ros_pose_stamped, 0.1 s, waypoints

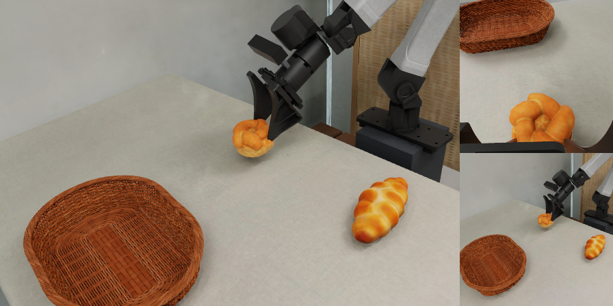R 274 -140 72, 81 -18 -56, -22 -97 -1, 55. Camera 792 459 548, -48 -68 -55, -77 63 -11
pose: {position: {x: 0.2744, y: -0.1400, z: 0.0718}, orientation: {x: 0.876, y: -0.102, z: 0.469, w: 0.048}}
gripper: {position: 0.0547}

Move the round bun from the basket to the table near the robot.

pose: {position: {x: 0.2650, y: -0.1411, z: 0.0643}, orientation: {x: 0.873, y: -0.112, z: 0.472, w: 0.055}}
gripper: {position: 0.0523}
